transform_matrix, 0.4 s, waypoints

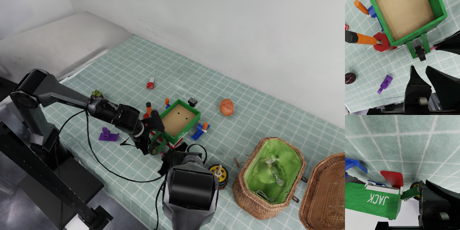R 245 -55 38, 16 61 -77, -98 5 -17, 9. L 223 29 107, 27 10 -96, -48 -85 -23, 31. Camera -67 -331 826, 49 38 -79, 61 -79 -1
right matrix: 0.062 -0.984 0.164 0.245 -0.790 0.052 0.610 -0.055 -0.609 -0.168 -0.775 0.038; gripper: 0.009
left matrix: 0.832 -0.483 0.273 0.223 -0.524 -0.846 0.099 0.029 0.183 -0.226 -0.957 0.107; gripper: 0.031

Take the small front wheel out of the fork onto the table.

right matrix: 0.060 -0.985 0.163 0.245 -0.790 0.053 0.611 -0.055 -0.610 -0.166 -0.775 0.038; gripper: 0.000
left matrix: 0.984 -0.057 0.171 0.219 -0.055 -0.998 -0.014 0.010 0.171 0.004 -0.985 0.091; gripper: 0.030
